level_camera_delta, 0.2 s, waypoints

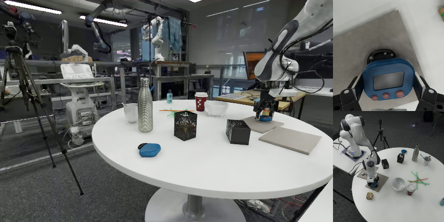R 551 276 864, 1 100 -1, 98 -1 19, 78. Camera 300, 0 26 97, 100 -1 0

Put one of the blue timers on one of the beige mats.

R498502502501501500461
